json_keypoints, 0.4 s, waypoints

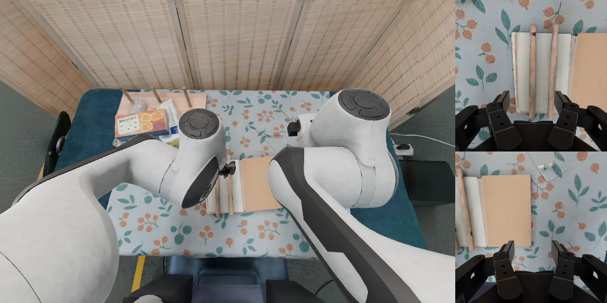R 437 -180 205, -1 0 -100, 9 -100 0, 51. L 436 63 148, 1 0 -100, 10 -99 0, 61. Camera 254 3 766, 40 3 -92, 5 -100 -1
{"right": {"points": [437.4, -179.8, 324.7, 433.4, -144.5, 204.7, 439.9, -215.0, 204.7]}, "left": {"points": [434.0, 63.2, 267.9, 439.8, 23.0, 147.9, 431.6, 103.6, 147.9]}}

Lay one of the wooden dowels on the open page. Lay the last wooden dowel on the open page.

{"right": {"points": [437.2, -179.6, 324.5, 433.2, -144.5, 204.5, 439.8, -215.1, 204.6]}, "left": {"points": [433.9, 59.5, 350.5, 439.1, 8.0, 230.3, 429.1, 112.3, 230.8]}}
